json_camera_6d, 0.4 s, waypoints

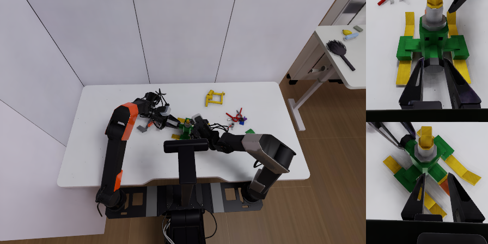R 60 36 947, -34 -26 90, 88 -44 21, 32. L -27 15 997, 89 40 22, -26 84 -47, 29. Camera 921, 1 -49 -87
{"right": {"position": [0.060, 0.036, 0.947], "rotation": [-0.343, -0.861, -0.377, 0.875, -0.438, 0.205], "gripper": 0.032}, "left": {"position": [-0.027, 0.015, 0.997], "rotation": [0.375, -0.365, -0.853, -0.257, 0.843, -0.473], "gripper": 0.029}}

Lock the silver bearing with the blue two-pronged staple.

{"right": {"position": [0.215, -0.002, 0.964], "rotation": [-0.226, -0.921, -0.318, 0.950, -0.281, 0.138], "gripper": 0.027}, "left": {"position": [-0.027, 0.015, 0.997], "rotation": [0.375, -0.365, -0.853, -0.257, 0.843, -0.473], "gripper": 0.023}}
